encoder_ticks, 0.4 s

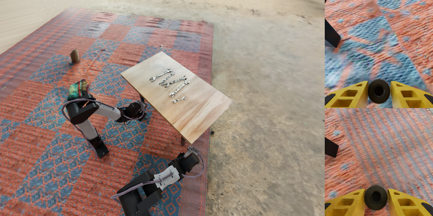R joints -10 98 44 -1 -12 -15, 387 -248 38, 59 12 -80, 16 -99 -3, 23. L joints -8 98 34 18 -13 -13, 384 209 31, 70 14 -70, 19 -98 -1, 23. Camera 148 -276 909, 36 40 -84, 75 -67 0
1938,3161,2547,2041,1913,1882,23,1962,3166,2435,2252,1896,1896,23

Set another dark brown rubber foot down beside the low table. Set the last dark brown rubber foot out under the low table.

1947,3215,2566,2099,1928,1895,12,1971,3231,2474,2310,1901,1909,12
